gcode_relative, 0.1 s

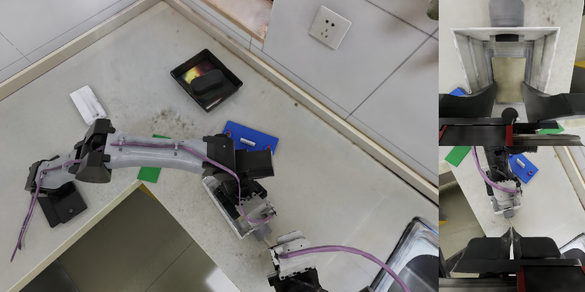R 371 -210 184, 33 70 -64, 94 -33 12, 2. L 402 -49 34, -3 -47 -88, -100 6 0, 58. Camera 284 -114 725, 24 30 -92, 79 -61 0

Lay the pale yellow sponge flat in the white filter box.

T1 G91 G1 X0.0 Y0.0 Z0.0 A0.0 B0.0 C0.0 S0.0
T2 G91 G1 X0.3 Y-0.2 Z0.2 A0.0 B0.0 C0.0 S73.3
